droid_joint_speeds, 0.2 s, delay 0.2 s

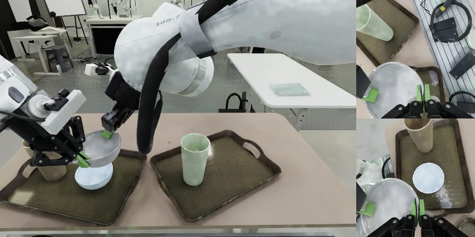R joints 70 -3 -15 -119 30 140 -32, 314 150 226, -3 55 -83, 94 -27 -21, 7. L joints -44 -66 8 -163 -11 118 73, 214 178 224, 8 -43 -90, -94 26 -21, 6. Camera -107 -29 545, 84 -1 -54, -1 -100 0

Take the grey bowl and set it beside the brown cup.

[-0.02, -0.07, -0.01, 0.00, -0.03, -0.09, -0.02, 0.64, 0.00, 0.03, 0.00, 0.01, 0.00, 0.02, 0.00, 1.00]
